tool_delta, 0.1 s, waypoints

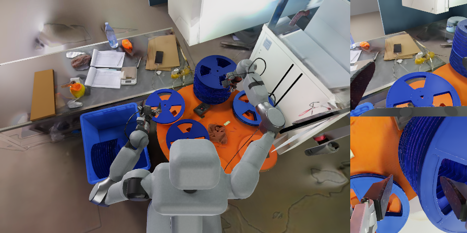R 353 1185 844, -10 96 27, -34 -28 90, 61. L -156 1093 676, 15 26 95, 99 0 -16, 100. Camera 1463, -1 89 46, 100 1 0

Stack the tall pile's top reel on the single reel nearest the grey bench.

R481519506500499505501
